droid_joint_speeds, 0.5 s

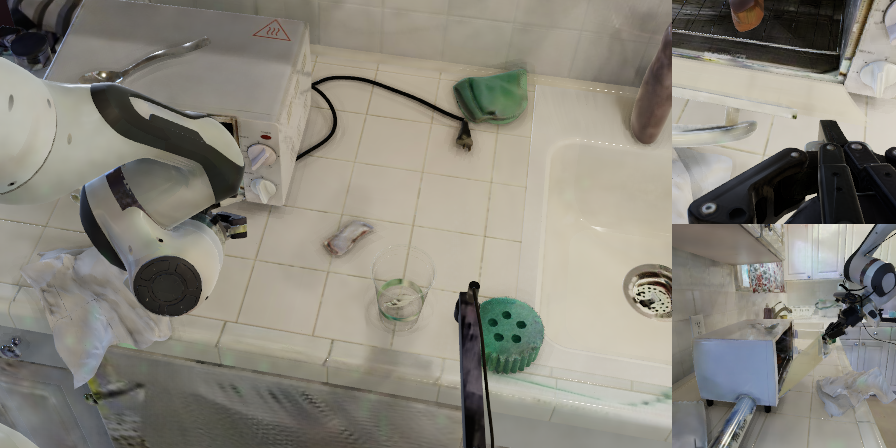R joints -8 -3 -2 -154 126 152 31, 486 -44 128, 73 25 -63, 33 -95 0, 0. Camera -229 -458 1151, 58 18 -79, 30 -95 0

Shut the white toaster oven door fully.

[0.06, 0.19, 0.06, 0.36, -0.14, 0.14, 0.26, 1.00]
